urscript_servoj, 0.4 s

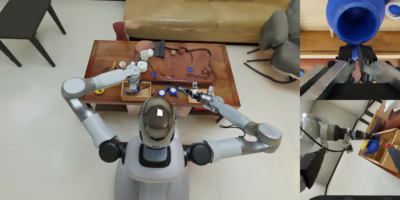R joints -132 -12 78 107 132 -17 -44, 462 -127 207, 38 93 2, 42 -15 -90, 85. L joints 122 53 -89 -99 13 -26 59, 552 151 81, 33 0 -94, -1 100 0, 9. Camera -157 22 1176, 47 1 -88, 4 -100 1
servoj([-2.2994, -0.2029, 1.3537, 1.8705, 2.3007, -0.3008, -0.7751]) # right
rq_move(20) # right
servoj([2.1224, 0.9185, -1.5452, -1.7229, 0.2208, -0.4510, 1.0370]) # left
rq_move(230) # left

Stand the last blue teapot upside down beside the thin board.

servoj([-2.3153, -0.2104, 1.3491, 1.8850, 2.3177, -0.2621, -0.7685]) # right
servoj([2.0673, 0.8219, -1.6027, -1.7278, 0.1402, -0.4990, 0.9827]) # left
rq_move(255) # left
